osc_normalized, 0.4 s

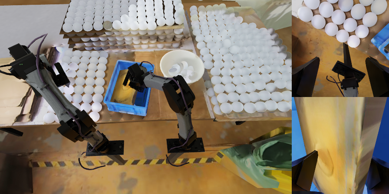R 385 83 57, 52 31 -80, -19 -87 -46, 86. L 215 405 312, 40 22 -89, 49 -87 0, 87. Camera -180 11 911, 49 -2 -87, -4 -100 1

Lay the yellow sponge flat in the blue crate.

[-0.044, -0.103, 0.240, -0.030, 0.013, 0.003, -0.98, 0.000, 0.000, 0.000, 0.000, 0.000, 0.000, -1.00]
